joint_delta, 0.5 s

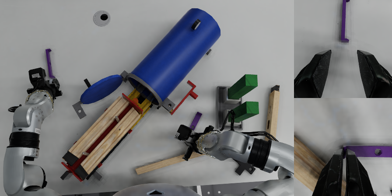R joints -40 -69 67 -36 76 56 -13, 178 -112 19, 17 29 -94, 86 -51 0, 3. L joints -32 55 -26 24 -77 44 22, 366 302 49, 62 14 -77, 21 -98 -1, 36. Camera 123 12 839, 23 -1 -97, -4 -100 0

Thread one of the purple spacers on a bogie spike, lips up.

R373434413432676566526497 L500500500500500500500499
